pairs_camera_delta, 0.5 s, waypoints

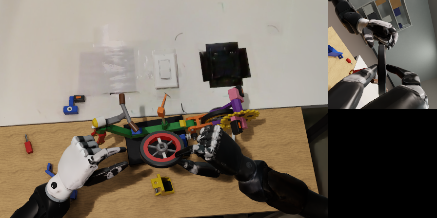R 25 102 838, -100 0 2, -1 -71 -70, 11, tips 14 92 167, 13 123 187, 6 91 124, -8 97 116, -31 110 118. L -84 101 843, 95 -23 20, 0 -65 -76, 40, tips -13 91 164, -12 152 170, -3 110 116, 11 112 111, 35 114 109. Camera 1118, 0 -35 -94

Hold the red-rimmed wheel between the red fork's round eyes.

R: position x=+0 y=+0 z=+0 rotation rx=+0.1 ry=-0.1 rz=+0.7 grip=-11 index index_x=+0 index_y=+0 index_z=+0 | L: position x=+6 y=-5 z=+3 rotation rx=-3.3 ry=+2.9 rz=+1.6 grip=-3
